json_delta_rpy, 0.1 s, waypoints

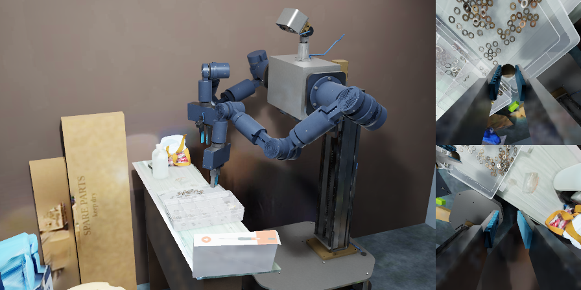R 367 -152 201, 1 0 -100, 55 -84 1, 27. L 388 19 74, 12 3 -99, -71 -69 -11, 20. Camera 952 1616 860, -32 -88 -34, -94 34 0

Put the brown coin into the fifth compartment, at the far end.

{"right": {"position": {"x": 0.1, "y": -0.1, "z": -0.1}}, "left": {"position": {"x": 11.6, "y": 4.5, "z": 9.6}, "rotation": {"roll": -1.6, "pitch": -1.6, "yaw": 4.6}, "grip": 0.17}}
